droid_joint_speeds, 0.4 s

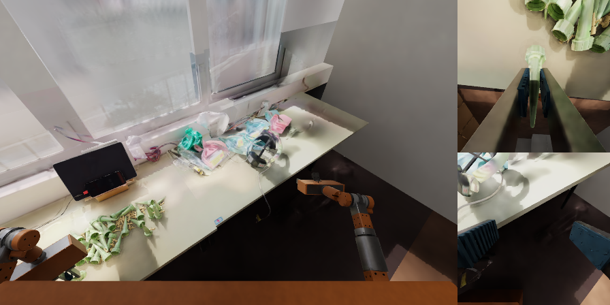R joints 111 -79 -85 -78 15 52 -8, 605 -389 99, 75 0 -67, -1 -100 -1, 88. L joints -72 -70 79 -128 -28 116 -49, 212 529 95, -7 -7 -100, 69 -73 0, 12. Torso joints 267. Base. Camera 59 -1 841, 71 0 -71, 0 -100 0

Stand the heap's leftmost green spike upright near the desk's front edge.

[0.00, 0.00, 0.00, 0.00, 0.00, 0.00, 0.00, 0.00, -0.51, 0.01, -0.07, 0.89, -0.68, 0.44, -0.05, 0.99, 0.000, 0.000, 0.000, -0.002]
